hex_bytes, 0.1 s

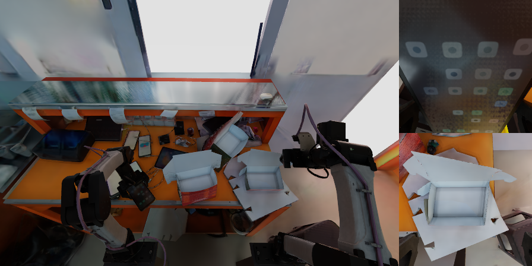R 375 535 345, 0 87 50, 100 0 -1, 90. L -301 763 312, 19 96 -22, 72 2 70, 83. Camera 846, 0 74 67, 100 0 0

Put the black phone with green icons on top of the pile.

80080080080080080000087C7D87CA8427FC8DF3B5
